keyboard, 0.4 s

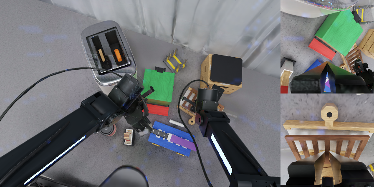R 260 751 145, 29 89 34, -83 6 56, 10. L 2 636 133, 39 90 21, 78 -44 45, 0. Camera 797, 0 97 26, 100 0 0

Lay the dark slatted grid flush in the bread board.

R> a1 f10 s1 i1 x10
